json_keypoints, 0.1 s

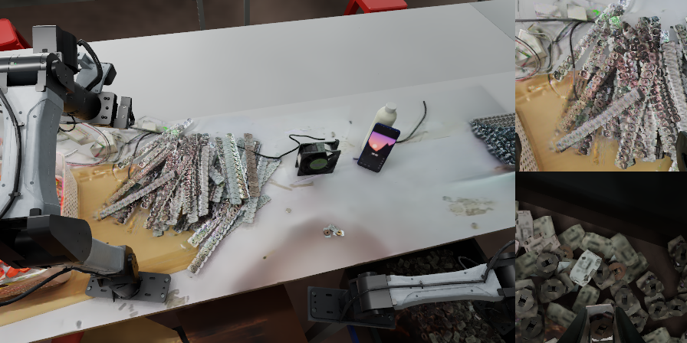R 64 -745 -185, 16 -21 -96, -81 -59 0, 17. L 280 321 323, 49 0 -87, 0 -100 0, 98. Camera -192 -39 842, 57 3 -82, 8 -100 3
{"right": {"points": [45.0, -719.4, -69.4, 79.1, -733.7, -185.1, 49.0, -755.7, -185.2]}, "left": {"points": [221.1, 320.9, 427.4, 280.3, 261.8, 323.0, 280.5, 380.0, 323.2]}}

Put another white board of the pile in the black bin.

{"right": {"points": [45.4, -720.3, -92.6, 77.4, -738.0, -207.9, 52.7, -755.4, -208.1]}, "left": {"points": [221.1, 320.8, 427.4, 280.3, 261.6, 323.1, 280.5, 379.8, 323.1]}}
